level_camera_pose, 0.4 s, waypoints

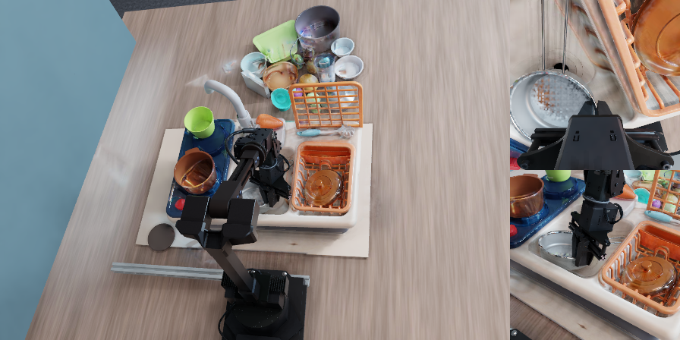R -188 866 437, -13 94 -32, 83 -7 -55, 7. Camera 976, -22 84 50, 97 25 0
R453717359487594468583493445007

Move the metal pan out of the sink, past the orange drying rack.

R454702361493600506583509445000
